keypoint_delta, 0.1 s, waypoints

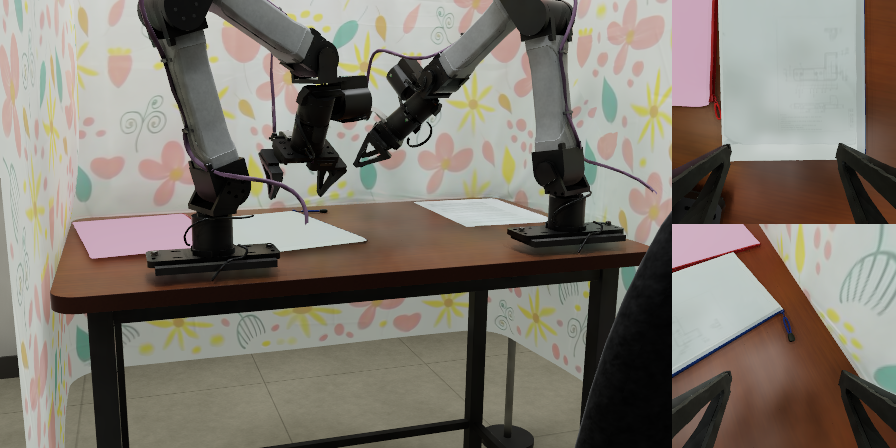R 57 170 1542, -72 66 19, 17 -10 98, 89. L -70 199 1261, -21 90 37, 89 2 46, 88. Camera 299, 0 20 98, 100 0 0

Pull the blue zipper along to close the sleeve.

R500511494504501485502510496 L502492502505493513495497511
